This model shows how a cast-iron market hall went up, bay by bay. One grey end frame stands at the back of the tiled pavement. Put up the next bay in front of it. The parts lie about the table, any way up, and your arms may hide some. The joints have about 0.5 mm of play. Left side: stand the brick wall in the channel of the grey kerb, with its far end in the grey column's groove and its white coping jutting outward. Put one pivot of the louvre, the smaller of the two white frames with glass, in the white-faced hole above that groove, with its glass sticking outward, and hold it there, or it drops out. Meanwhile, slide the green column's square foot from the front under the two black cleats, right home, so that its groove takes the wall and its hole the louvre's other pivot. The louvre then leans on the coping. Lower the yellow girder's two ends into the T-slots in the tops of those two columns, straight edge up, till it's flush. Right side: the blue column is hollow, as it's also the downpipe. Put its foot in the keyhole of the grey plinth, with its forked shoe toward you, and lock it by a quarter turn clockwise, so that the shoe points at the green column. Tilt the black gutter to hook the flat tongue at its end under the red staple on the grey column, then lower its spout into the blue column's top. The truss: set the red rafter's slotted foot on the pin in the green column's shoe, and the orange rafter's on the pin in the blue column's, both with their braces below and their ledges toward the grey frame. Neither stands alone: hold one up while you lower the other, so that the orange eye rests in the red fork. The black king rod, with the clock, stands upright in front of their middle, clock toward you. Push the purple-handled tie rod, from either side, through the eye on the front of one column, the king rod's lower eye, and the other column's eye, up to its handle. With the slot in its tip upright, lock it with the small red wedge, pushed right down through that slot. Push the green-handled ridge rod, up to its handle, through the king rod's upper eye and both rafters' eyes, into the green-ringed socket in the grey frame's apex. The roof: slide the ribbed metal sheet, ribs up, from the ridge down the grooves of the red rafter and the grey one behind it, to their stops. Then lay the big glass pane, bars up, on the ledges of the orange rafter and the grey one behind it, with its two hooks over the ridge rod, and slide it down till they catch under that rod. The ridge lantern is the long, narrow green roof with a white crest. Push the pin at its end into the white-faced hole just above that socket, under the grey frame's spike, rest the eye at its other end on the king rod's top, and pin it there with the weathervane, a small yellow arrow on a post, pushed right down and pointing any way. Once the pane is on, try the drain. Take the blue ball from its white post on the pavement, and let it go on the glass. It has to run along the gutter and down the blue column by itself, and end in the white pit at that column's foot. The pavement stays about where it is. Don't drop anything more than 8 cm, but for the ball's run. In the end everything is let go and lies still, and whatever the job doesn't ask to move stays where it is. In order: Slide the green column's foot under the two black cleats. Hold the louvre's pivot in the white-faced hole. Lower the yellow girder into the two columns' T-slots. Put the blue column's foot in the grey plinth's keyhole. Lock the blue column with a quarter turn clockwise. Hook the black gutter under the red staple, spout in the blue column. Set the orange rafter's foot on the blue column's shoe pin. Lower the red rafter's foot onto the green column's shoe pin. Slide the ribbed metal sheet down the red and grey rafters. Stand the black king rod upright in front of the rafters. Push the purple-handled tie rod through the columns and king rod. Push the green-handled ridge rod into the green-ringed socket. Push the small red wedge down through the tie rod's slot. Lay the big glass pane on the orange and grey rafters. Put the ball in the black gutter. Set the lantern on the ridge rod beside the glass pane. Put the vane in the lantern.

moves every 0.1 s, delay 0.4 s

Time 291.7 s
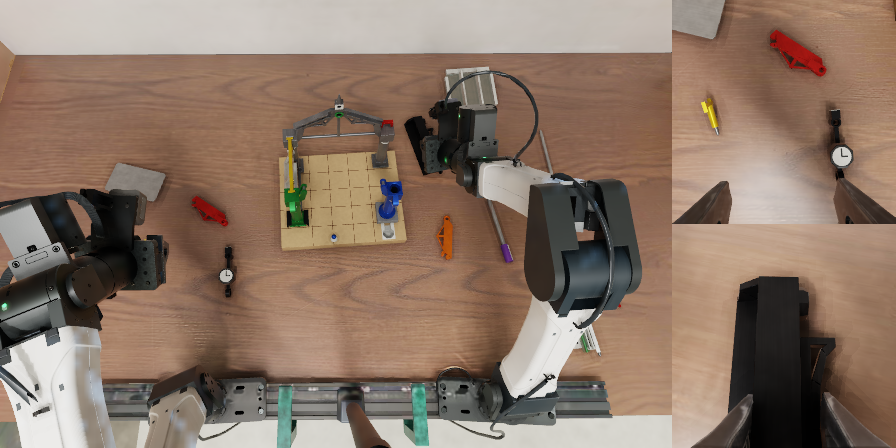C571 R550693362477572566596508525030 L428648289500588548600499502050

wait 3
R500491499 L507499500500503499511
R500483499 L514497499501507498511
R501468496501499499490 L524495499502512496505
R501454494503498498490 L531493499502517495500
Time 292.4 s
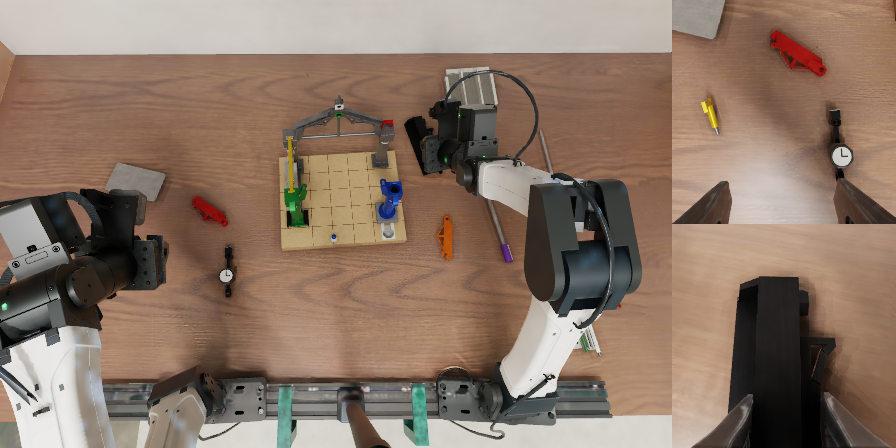C571 R550693362477572566596508525030 L428648289500588548600499502050

R501448497507498498490 L531493500503517495500
R502442493512496496490 L531491501503517495500
R503445483513494494490 L531489501504518495500
R504453472512493492490 L532488500504518494500
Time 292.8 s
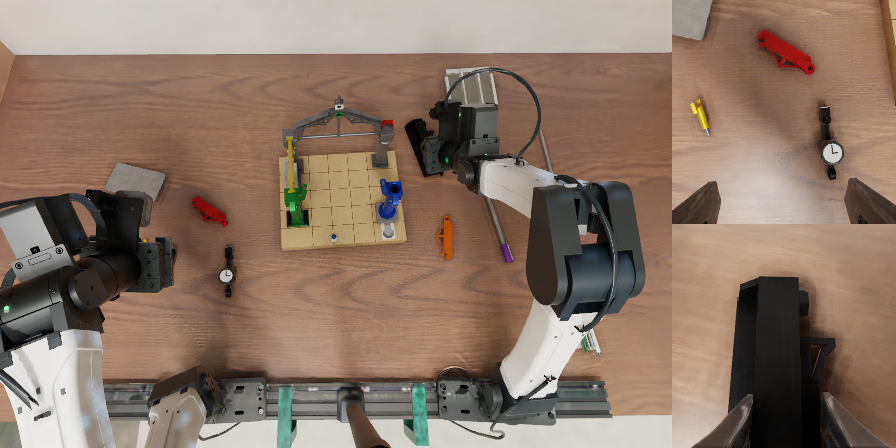C571 R550691359477575562596508525030 L433648288506588548600496494060

R503470478509495493490 L523488502504514496500
R504475476509494492490 L524487502505514496500
R504475470510493491490 L527485502505515495500
R505470463512492490490 L531484501505517495500
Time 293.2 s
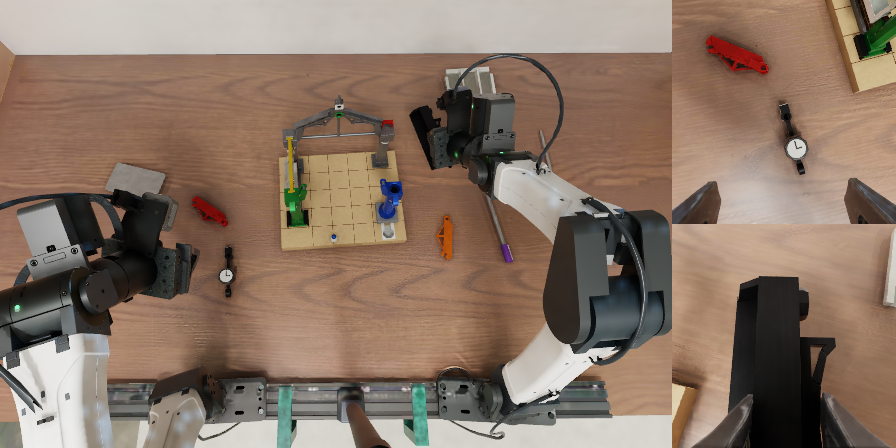C571 R551675356477568569595502530030 L442648287519587546597490478060

R505466463515492489490 L533483501506519494500
R505470462515492488490 L534481502506519494500
R505478462513493488490 L533482502506518494500
R506483461513493487490 L534482502505519493500
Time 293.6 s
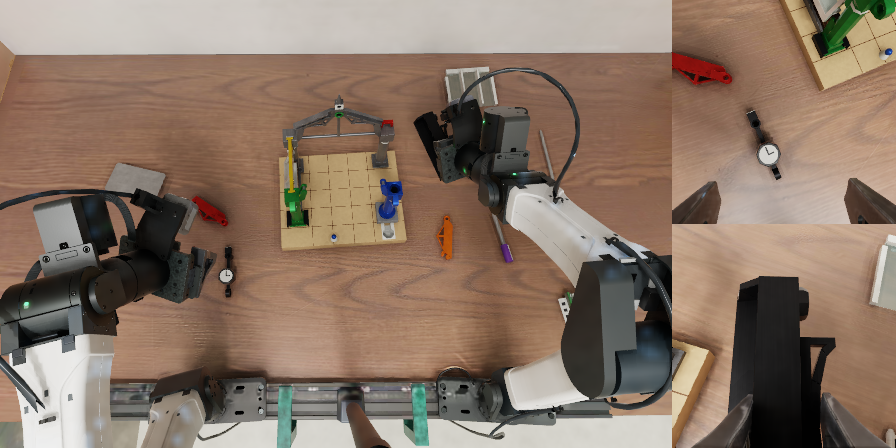C571 R552669346477564573593493536030 L449647287529585544593486465060

R507485459514493486490 L535482502505520493500
R506488464513494487490 L532482502505518493500
R511486467510493485490 L536482501505520492500
R515485469508491482490 L540480500506522491500
